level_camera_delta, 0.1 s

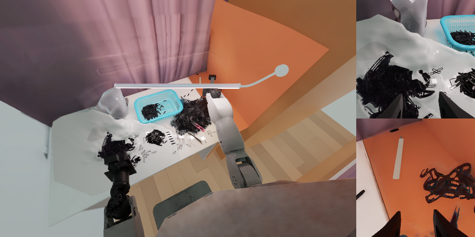R 221 663 650, 5 58 81, 100 0 -6, 35. L -252 582 151, -32 37 87, 94 0 34, 38. Base. Head -26 58. Camera 742, 1 85 52, 100 -1 0

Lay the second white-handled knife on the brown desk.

R513497459501499501501 L500500500500500500502 B500500500
